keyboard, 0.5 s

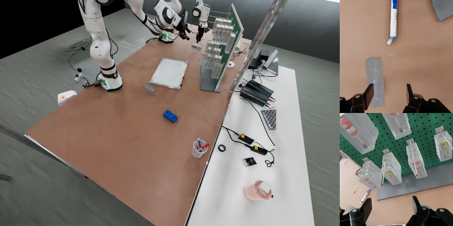R 192 508 1210, 77 63 15, -15 39 -91, 72. L 386 754 1660, -2 100 -3, -58 -4 -81, 58. Camera 876, 4 80 60, 100 -6 0

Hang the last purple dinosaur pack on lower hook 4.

R> x1 L> d15 f5 w12 q2
